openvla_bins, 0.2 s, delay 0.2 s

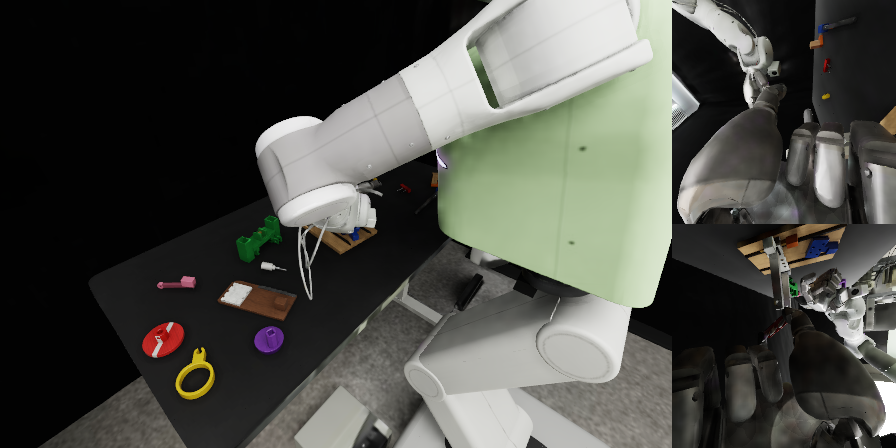R 108 -234 968, -69 70 19, 70 71 -10, 44, tips -50 -71 199, -49 -127 200, -24 -79 96, -4 -83 91, 16 -88 80. L 103 -105 900, 79 -21 58, -56 14 82, 48, tips -48 67 199, -47 124 199, -25 76 99, -5 79 94, 14 82 85. Camera 564, 0 -82 -57

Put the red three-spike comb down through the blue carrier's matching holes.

128 128 128 128 128 128 0 128 128 128 128 128 128 128 128 128 128 128 128 128 128 128 133 103 139 141 141 73 136 128 128 128 128 128 128 128 128 128 128 128 128 128 128 128
